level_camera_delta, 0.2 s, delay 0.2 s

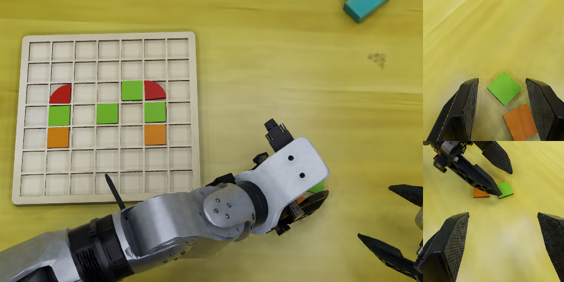R 181 636 121, -68 54 50, 59 1 80, 59. L 117 678 174, 69 60 41, 51 -1 -86, 41. Camera 705, 0 95 31, 100 0 0

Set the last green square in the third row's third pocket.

R500500500500500500501 L500520499501501500501
